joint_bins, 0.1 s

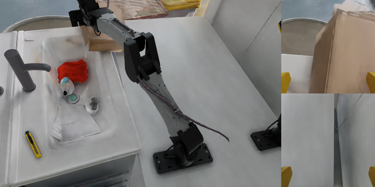R joints -13 77 96 -83 -6 -12, 274 -241 302, 46 1 -89, 1 -100 0, 94. L joints 24 156 148 -23 16 7, 667 450 134, 86 10 -50, 14 -99 3, 94. Camera -169 448 670, 56 -21 -80, -23 -97 9

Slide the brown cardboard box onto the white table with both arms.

128 128 128 128 128 128 255 128 129 128 127 128 128 255
